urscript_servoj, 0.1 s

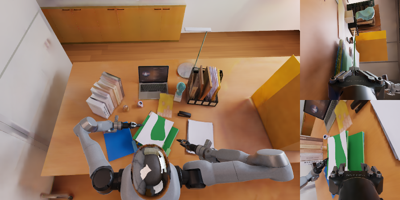R joints -69 -27 -29 135 144 3 -19, 275 -246 153, 53 53 -66, -38 -55 -75, 51. L joints 166 59 -55 -67 -147 18 72, 457 33 91, 4 -99 -15, -10 -15 98, 3. Camera -83 11 1361, 53 -4 -85, -6 -100 1
servoj([-1.2106, -0.4702, -0.4994, 2.3603, 2.5174, 0.0518, -0.3358]) # right
rq_move(128) # right
servoj([2.9055, 1.0245, -0.9678, -1.1658, -2.5720, 0.3178, 1.2514]) # left
rq_move(248) # left

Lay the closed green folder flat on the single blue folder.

rq_move(129) # right
servoj([2.9026, 0.9888, -0.9638, -1.2004, -2.5744, 0.2869, 1.2497]) # left
rq_move(255) # left
